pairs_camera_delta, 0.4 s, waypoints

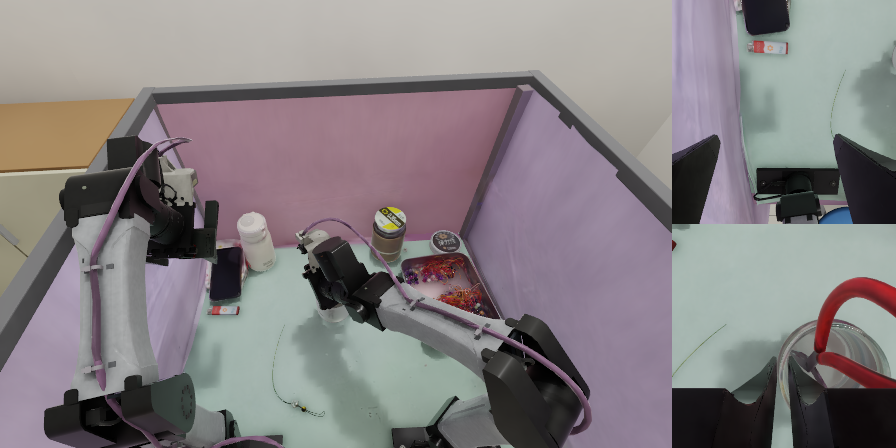R -40 151 766, -47 -1 88, 80 -43 42, 8. L -271 61 622, -1 24 97, 100 -4 2, 87. Camera 806, -1 -67 -74

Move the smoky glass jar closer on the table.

R: position x=+7 y=+8 z=+11 rotation rx=-0.2 ry=+3.0 rz=-0.7 grip=-8 | L: position x=+0 y=+0 z=+0
